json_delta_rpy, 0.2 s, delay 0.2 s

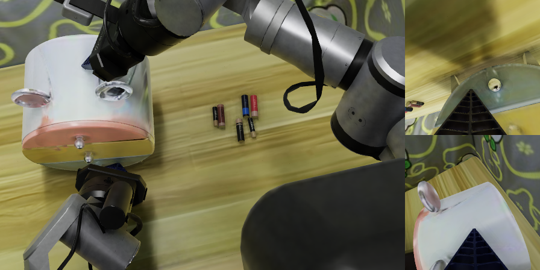R 521 170 255, 21 69 -69, 89 -42 -16, 0. L 403 171 56, 56 -9 -82, 40 90 18, 0. Camera 80 82 988, 35 -9 -93, -24 -97 0

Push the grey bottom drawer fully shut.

{"right": {"position": {"x": -0.4, "y": 0.7, "z": 33.2}, "rotation": {"roll": -0.1, "pitch": -0.3, "yaw": 0.3}, "grip": 0.13}, "left": {"position": {"x": -14.5, "y": 2.0, "z": 17.1}, "rotation": {"roll": 0.1, "pitch": 0.1, "yaw": 0.0}, "grip": 0.21}}
